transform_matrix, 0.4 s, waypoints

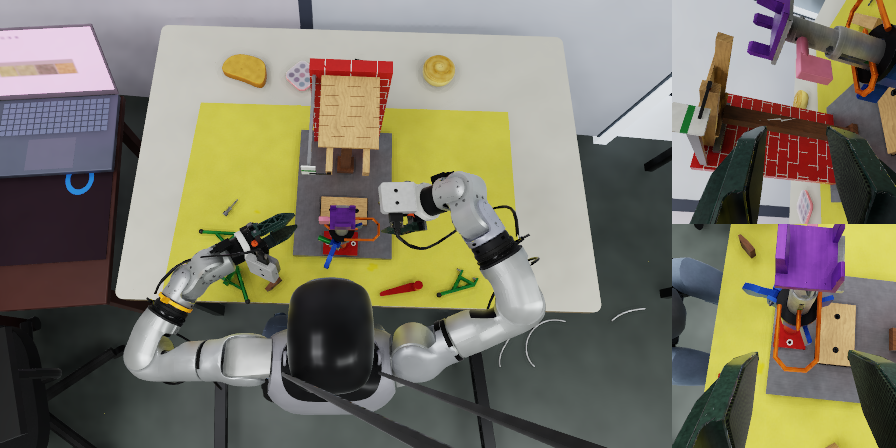R 251 -99 248, 1 63 -78, 99 7 7, 50. L 250 78 208, 51 -85 -11, -30 -5 -95, 34. Camera -5 0 1024, 30 -1 -96, 0 -100 1
right matrix: -0.103 0.995 0.010 0.251 0.774 0.074 0.628 -0.099 0.624 0.072 -0.778 0.248; gripper: 0.050
left matrix: -0.805 -0.295 0.515 0.250 -0.525 -0.050 -0.849 0.078 0.276 -0.954 -0.115 0.208; gripper: 0.034

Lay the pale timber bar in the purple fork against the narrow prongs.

right matrix: -0.338 0.940 0.052 0.275 0.888 0.300 0.350 -0.206 0.313 0.164 -0.935 0.173; gripper: 0.038
left matrix: -0.545 -0.638 0.544 0.263 -0.537 -0.233 -0.811 0.114 0.644 -0.734 -0.215 0.214; gripper: 0.033
